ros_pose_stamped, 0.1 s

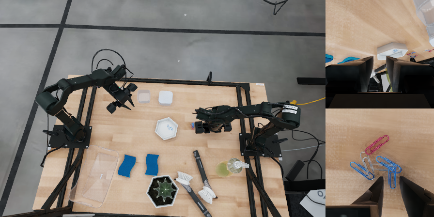R 68 -244 16, 0 0 -100, 12 -99 0, 17. L 152 186 101, -37 -60 -71, 76 -64 15, 19. Camera -253 18 1052, 39 0 -92, 5 -100 2
right_pose: {position: {x: 0.0679, y: -0.2440, z: 0.0156}, orientation: {x: -0.998, y: -0.059, z: 0.001, w: 0.001}}
right_gripper: {position: 0.0175}
left_pose: {position: {x: 0.1517, y: 0.1864, z: 0.1005}, orientation: {x: 0.849, y: 0.363, z: -0.311, w: 0.223}}
left_gripper: {position: 0.0194}

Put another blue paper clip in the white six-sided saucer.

right_pose: {position: {x: 0.0679, y: -0.2442, z: 0.0115}, orientation: {x: -0.998, y: -0.059, z: 0.002, w: -0.001}}
right_gripper: {position: 0.0169}
left_pose: {position: {x: 0.1517, y: 0.1864, z: 0.1004}, orientation: {x: 0.849, y: 0.363, z: -0.312, w: 0.223}}
left_gripper: {position: 0.0204}
